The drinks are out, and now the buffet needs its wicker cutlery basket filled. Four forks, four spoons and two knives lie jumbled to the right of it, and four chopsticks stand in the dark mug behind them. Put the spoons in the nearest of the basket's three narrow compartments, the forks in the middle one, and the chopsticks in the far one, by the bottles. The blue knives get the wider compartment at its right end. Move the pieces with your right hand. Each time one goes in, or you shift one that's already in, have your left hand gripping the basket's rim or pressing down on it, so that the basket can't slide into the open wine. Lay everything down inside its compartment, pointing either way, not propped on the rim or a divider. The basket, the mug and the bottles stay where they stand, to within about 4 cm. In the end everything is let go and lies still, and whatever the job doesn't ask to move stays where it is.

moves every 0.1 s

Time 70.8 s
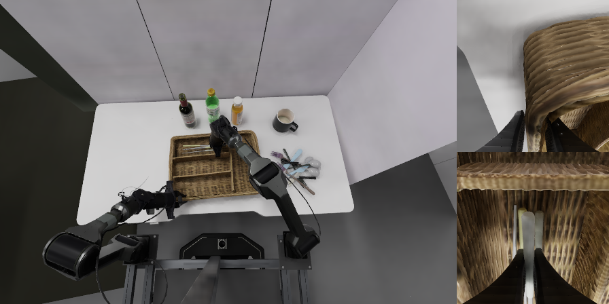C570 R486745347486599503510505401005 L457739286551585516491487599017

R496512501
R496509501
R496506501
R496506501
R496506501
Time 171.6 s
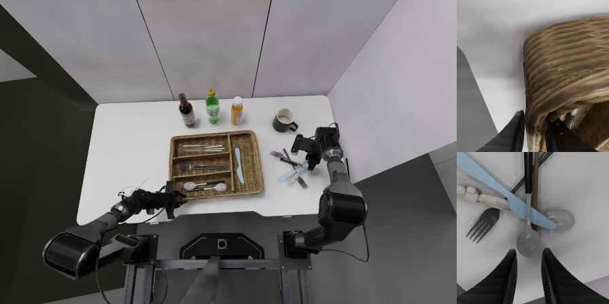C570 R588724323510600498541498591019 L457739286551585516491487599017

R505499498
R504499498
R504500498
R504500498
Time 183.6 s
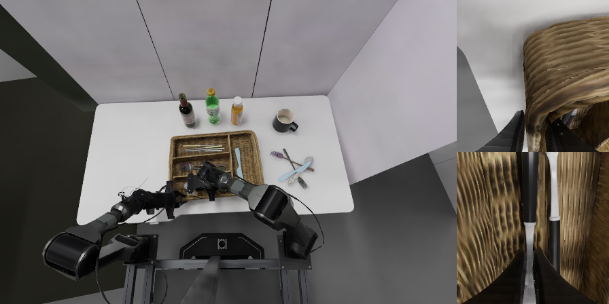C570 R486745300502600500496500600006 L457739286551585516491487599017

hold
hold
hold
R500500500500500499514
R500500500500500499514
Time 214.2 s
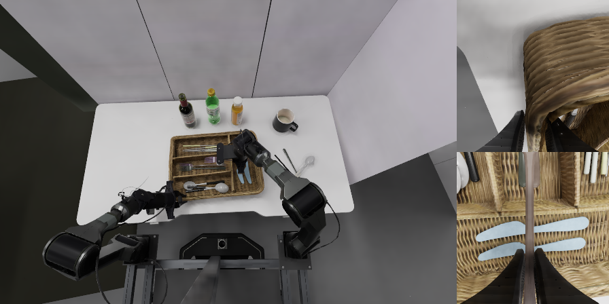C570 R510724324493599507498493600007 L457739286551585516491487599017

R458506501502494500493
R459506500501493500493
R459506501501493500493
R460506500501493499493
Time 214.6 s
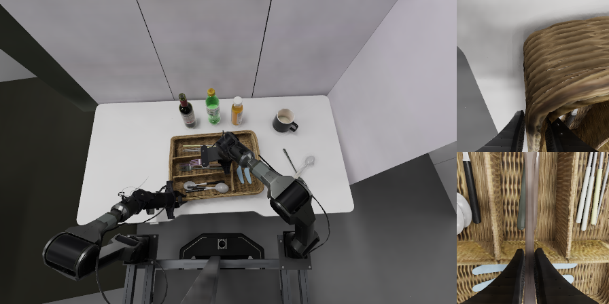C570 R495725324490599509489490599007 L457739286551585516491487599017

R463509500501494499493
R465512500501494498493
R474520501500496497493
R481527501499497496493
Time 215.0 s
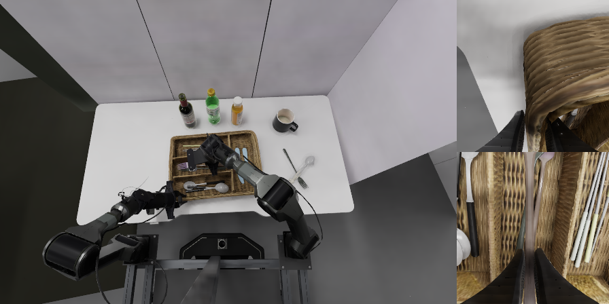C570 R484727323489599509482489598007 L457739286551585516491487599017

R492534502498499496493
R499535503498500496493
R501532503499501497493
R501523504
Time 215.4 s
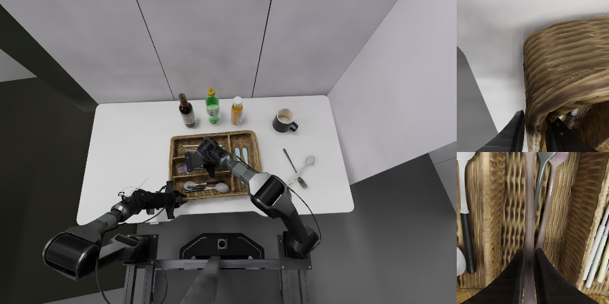C570 R482737322493600505480493598007 L457739286551585516491487599017

R502521503
R503521503
R503521502
R503521502
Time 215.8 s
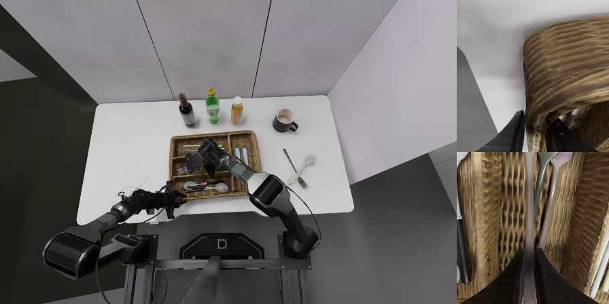C570 R481741322493600505480493598007 L457739286551585516491487599017

R503519502
R503518502
R504518502
R504518502
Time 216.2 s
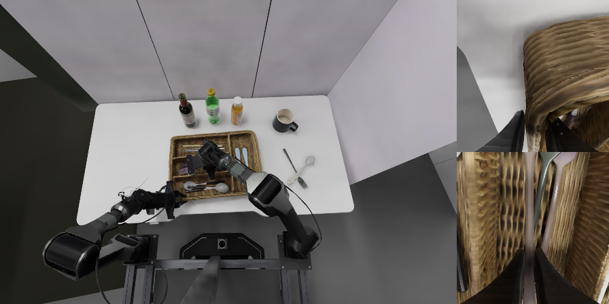C570 R481743322493600505481493598007 L457739286551585516491487599017

R504515502
R504512502
R504510502
R504509502
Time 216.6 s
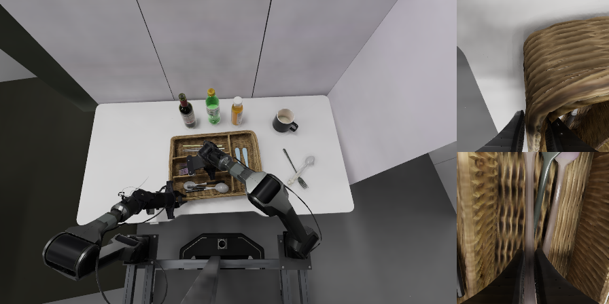C570 R482746322493600506481493598007 L457739286551585516491487599017

R503508502
R502505501
R501502501
hold
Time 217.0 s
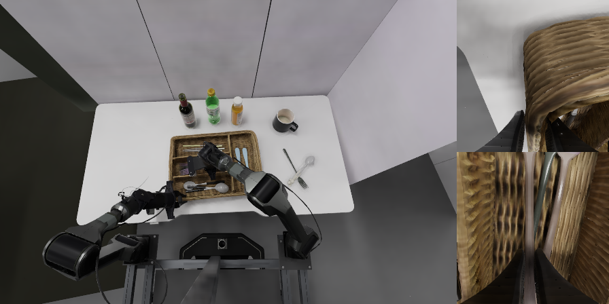C570 R482747323494600506481493598007 L457739286551585516491487599017

hold
hold
R500500500500500500514
R500500500500500500514
R500500500500500500509
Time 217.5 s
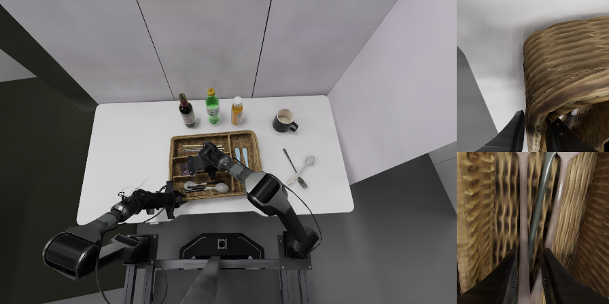C570 R482747323494600506481493598019 L457739286551585516491487599017

hold
hold
hold
R500495500
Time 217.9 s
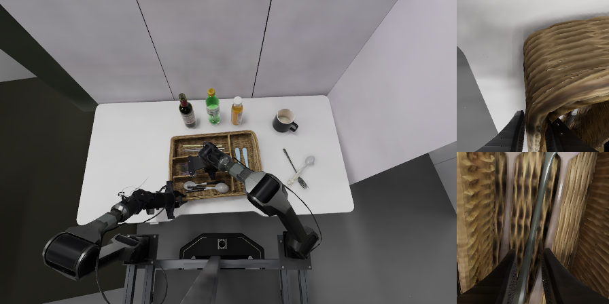C570 R482747323494600506481493598019 L457739286551585516491487599017

R500491500
R500480500
R500470500
R500459500
R501452500502500502500
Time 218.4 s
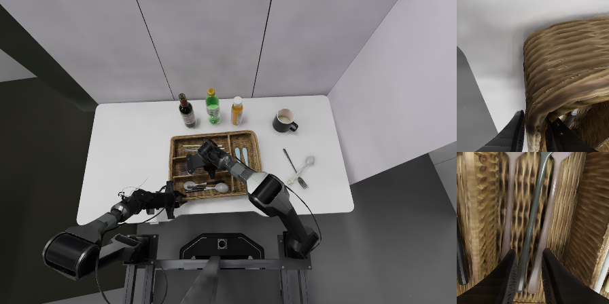C570 R482740323494600506481493598019 L457739286551585516491487599017

R506456499502504503500
R511462497501507503500
R520474495499514502500
R530485492497519501500
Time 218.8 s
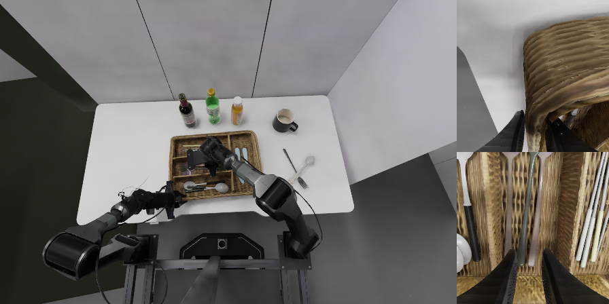C570 R485729322492599509490491599019 L457739286551585516491487599017

R536493491496523501500
R536495492496524501500
R534494493497524502500
R533494493498525502500
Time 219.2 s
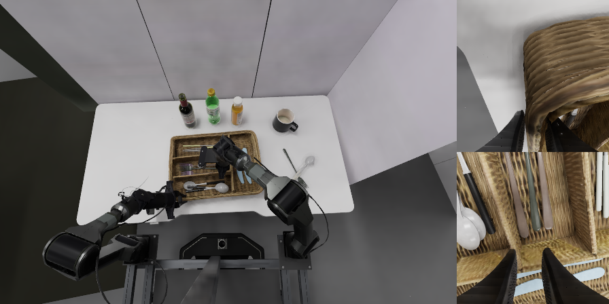C570 R498728319496600506516495599019 L457739286551585516491487599017

R533494493498525502500
R533494493498525503500
R534495494498525503500
R533495494498525502500
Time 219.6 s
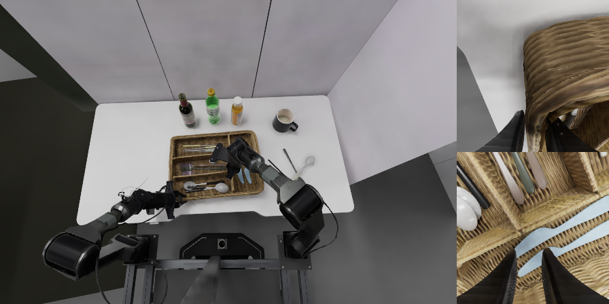C570 R510728317497600505543496590019 L457739286551585516491487599017

R533495493498525502500
R533495492498525502500
R533495492498525502500
R532496492498525502500
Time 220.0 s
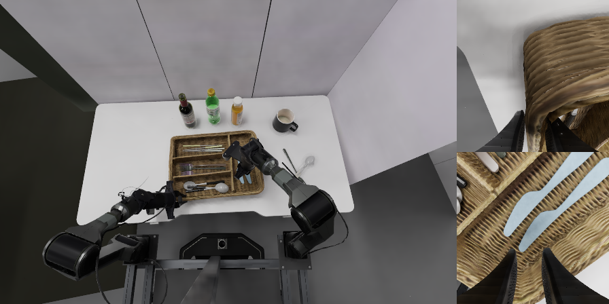C570 R522727315499600504566498575019 L457739286551585516491487599017

R532496492498526502500
R532496492499526502500
R533496492499525502500
R533496492499525502500
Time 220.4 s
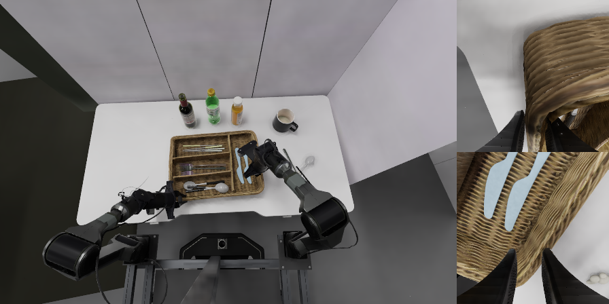C570 R534726312500600503584499554019 L457739286551585516491487599017

R533496492498525502500
R532496492498525502500
R532496492498525501500
R533497491498525501500
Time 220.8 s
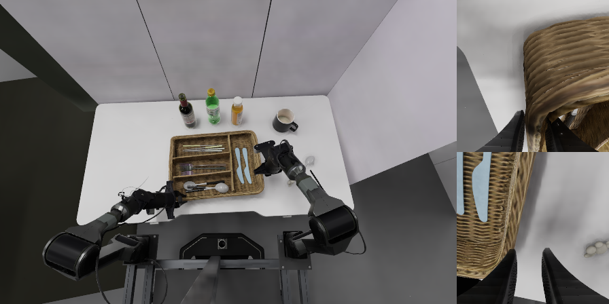C570 R545725310500600502596499528019 L457739286551585516491487599017

R534497490498525501500
R534497489498525500500
R533497489498525500500
R533497489498525500500
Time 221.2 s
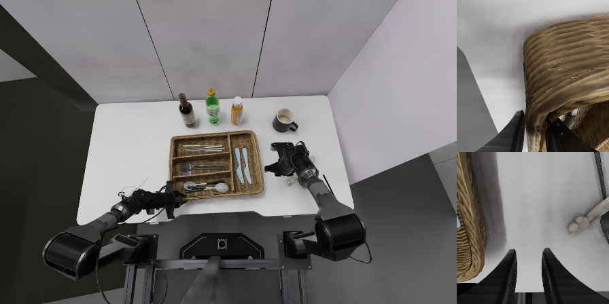C570 R556725309500600501600500500019 L457739286551585516491487599017

R522498491498517500500
R521498491498515500500
R521498491498514500500
R522497491498515500500
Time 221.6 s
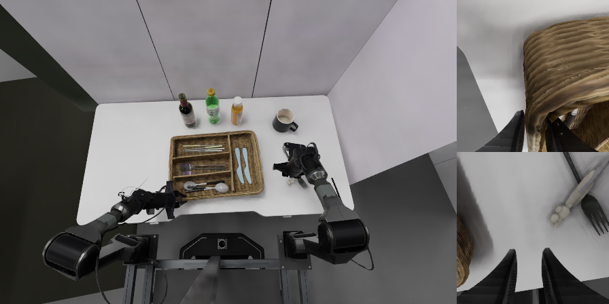C570 R563724307501600500598499482019 L457739286551585516491487599017

R515498492498510500500
R512498493498508500500
R511498493498507500500
R511498493498508500500
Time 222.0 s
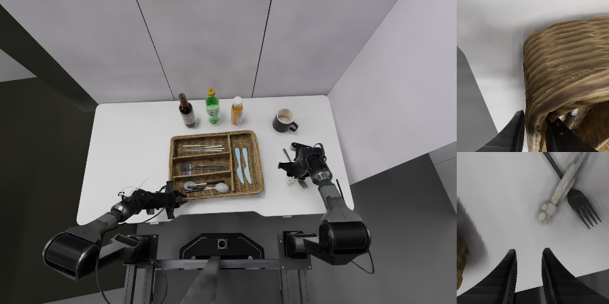C570 R567724306501600500596499472019 L457739286551585516491487599017

R510498493498507500500
R510498493499507500500
R510498493499506500500
R510498493499506499500
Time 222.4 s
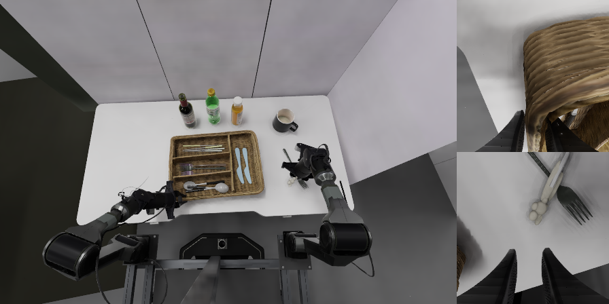C570 R570724306501600499594499465019 L457739286551585516491487599017

R507498494498505499500
R504498495498503500500
R502498495
R501498496
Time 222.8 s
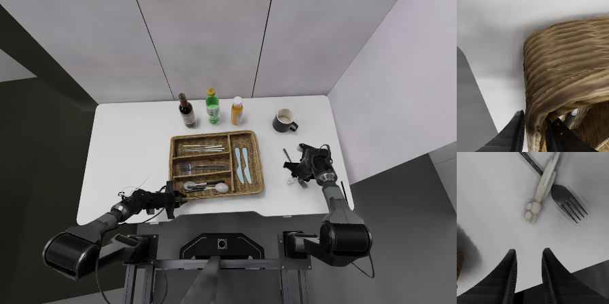C570 R571724305501600499592498462019 L457739286551585516491487599017

R501498497
R501498497
R500498498
R500499499
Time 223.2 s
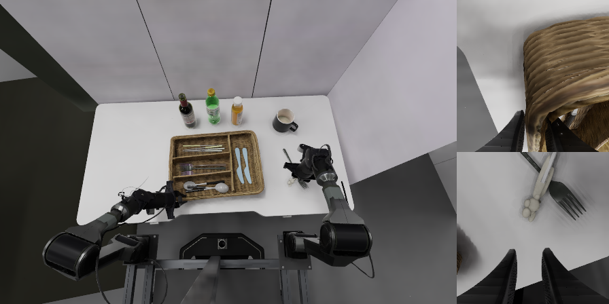C570 R571724304501600497592498462019 L457739286551585516491487599017

hold
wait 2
R502501503501501500506
R505503506501503500506
R511508512501507500500
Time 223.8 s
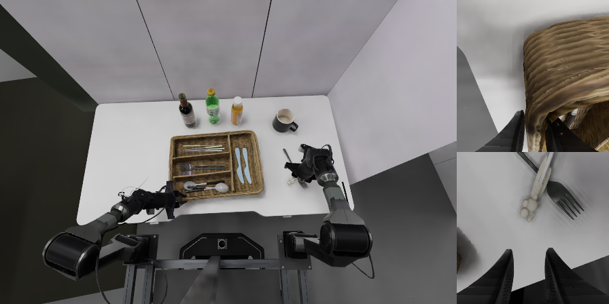C570 R572724304501600497592498460025 L457739286551585516491487599017

R515513519501509500500
R520518526501512500500
R523520530502514499500
R525521532502515499500
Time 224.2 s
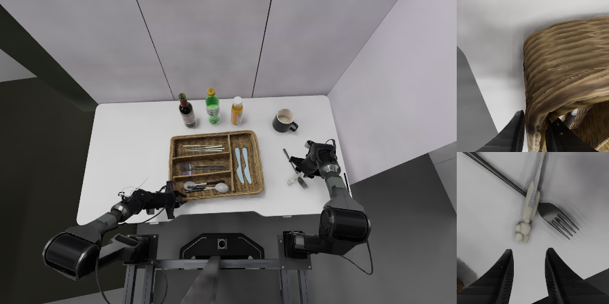C570 R578729311501600496585498448025 L457739286551585516491487599017

R525522532502515499500
R524524529502513499500
R521527526502511499500
R515530519502508499500
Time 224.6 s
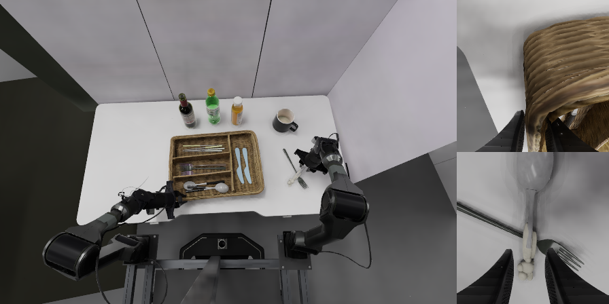C570 R584736318500600497577498436025 L457739286551585516491487599017

R510530514502505499500
R507527510
R504524506
R503521502
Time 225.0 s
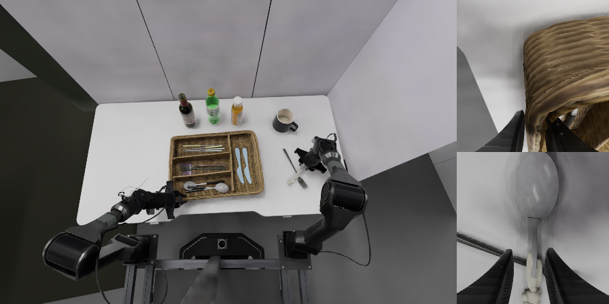C570 R587744322500600499574499433025 L457739286551585516491487599017

R501519500
R501517499
R501516499
R501515499
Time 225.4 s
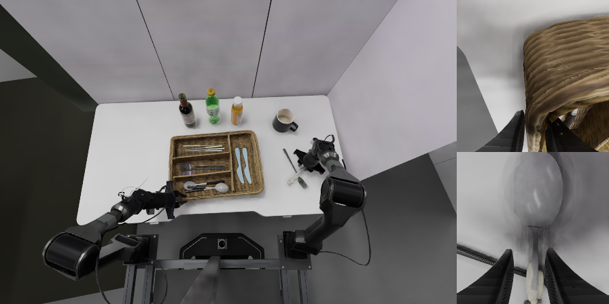C570 R587748322501600499574499433025 L457739286551585516491487599017

R501515498
R501514498
R501512498
R500509498
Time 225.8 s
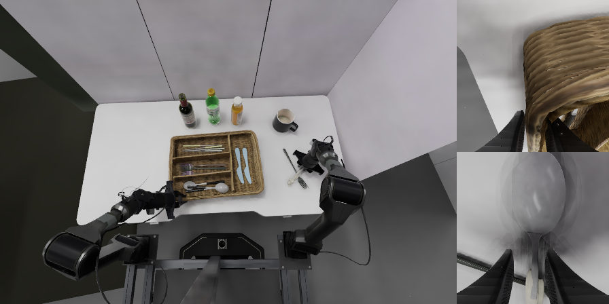C570 R587750322501600499574499433025 L457739286551585516491487599017

R500507498
R500506498
R500506498
R500506498
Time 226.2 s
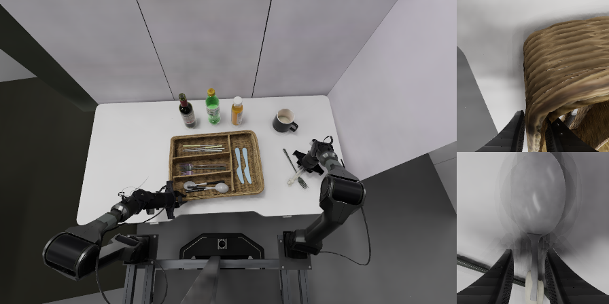C570 R587751322501600499574499433025 L457739286551585516491487599017

R500505499
R500503499
hold
hold
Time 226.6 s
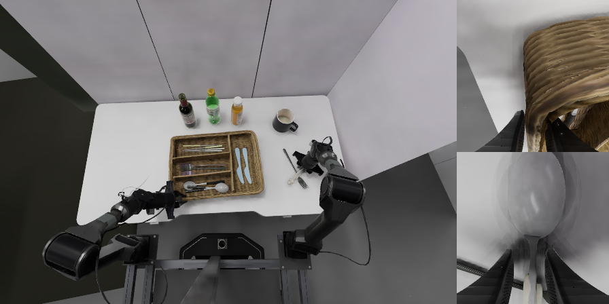C570 R587752322501600498574498433025 L457739286551585516491487599017

hold
R500500500499500500474
R500500500500500500474
R500500500500500500489
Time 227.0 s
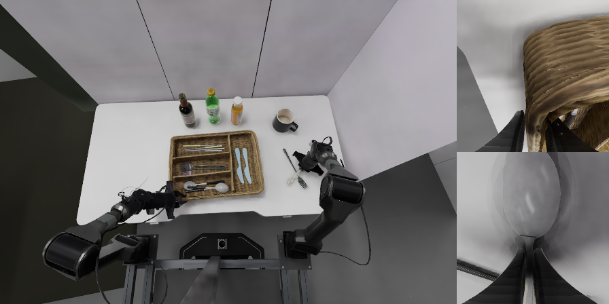C570 R587752322501600498574498433006 L457739286551585516491487599017

R500500501500500500495
R500500501500500500495
R500500501500500500495
R500495500
R500491500
R500481500
R500471501
R501460502
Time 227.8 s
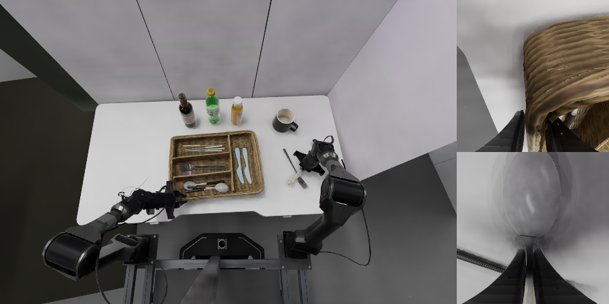C570 R587748321501600497574497433006 L457739286551585516491487599017

R501454503
R500452502
R499452501
R499452500
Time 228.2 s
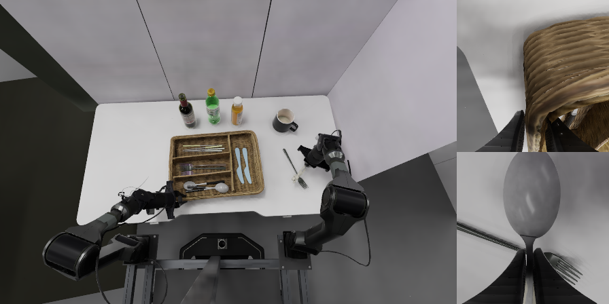C570 R588734322502600498574497432006 L457739286551585516491487599017

R498452500
R497466500
R497480500
R496490501
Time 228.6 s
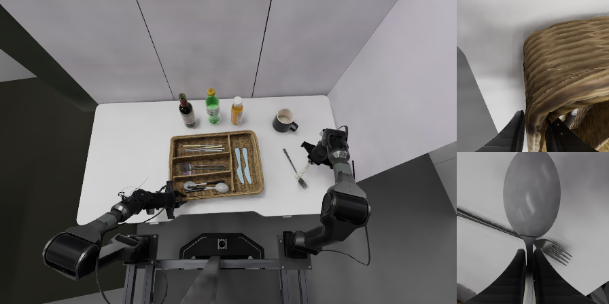C570 R588726321502600497573496432006 L457739286551585516491487599017

R497492502
R497492502
R497492502
R497494502
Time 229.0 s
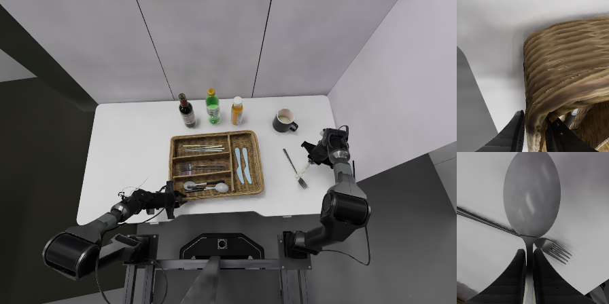C570 R588725322502600498573497432006 L457739286551585516491487599017

R498496502
R499498501
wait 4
R496500499500498500495
R492500499500495500495
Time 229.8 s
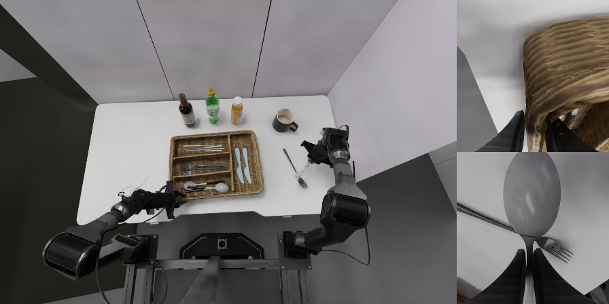C570 R587724322502600499575498433006 L457739286551585516491487599017

R482500497499489501495
R474501494499484502495
R467502491498480502495
R463503489498478502495
